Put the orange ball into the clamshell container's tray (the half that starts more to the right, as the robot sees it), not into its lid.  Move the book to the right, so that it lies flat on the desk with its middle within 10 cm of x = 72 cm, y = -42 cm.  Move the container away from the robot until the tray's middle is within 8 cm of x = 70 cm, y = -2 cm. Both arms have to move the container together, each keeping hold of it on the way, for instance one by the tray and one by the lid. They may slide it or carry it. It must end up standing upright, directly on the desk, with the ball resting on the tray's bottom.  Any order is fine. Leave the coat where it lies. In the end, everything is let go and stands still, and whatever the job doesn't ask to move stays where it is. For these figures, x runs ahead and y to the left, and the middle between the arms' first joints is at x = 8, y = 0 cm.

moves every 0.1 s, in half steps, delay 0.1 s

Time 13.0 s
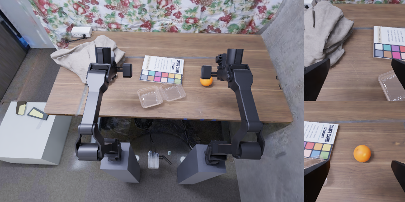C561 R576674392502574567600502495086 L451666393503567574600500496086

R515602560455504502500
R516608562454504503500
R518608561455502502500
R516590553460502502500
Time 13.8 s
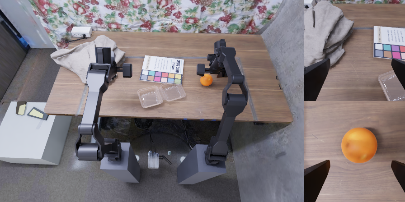C561 R582710411502598521600500490086 L451666393503567574600500496086

R502504503
hold
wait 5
R500510504
R499524510
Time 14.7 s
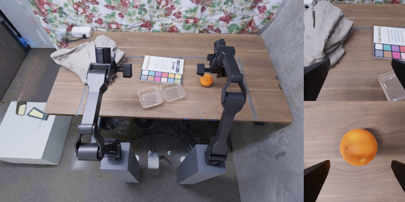C561 R582711412501598519600501490086 L451666393503567574600500496086

R500544512
R499550514
R501552513
R501544511
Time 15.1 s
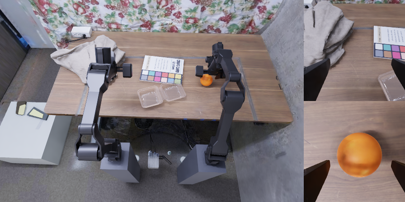C561 R582718414501598519600501490086 L451666393503567574600500496086

R499536507
R500530504
R499516503500500500495
R500506500500500500495
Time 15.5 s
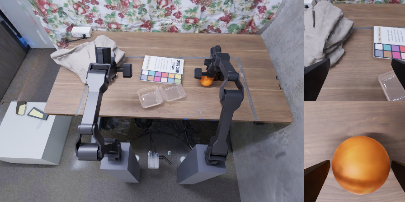C561 R582725416501598519600501490085 L451667393503567574600500496086

R500500500500500500490
R499502498499500498490
R502500499500500500495
R499502498500500500490
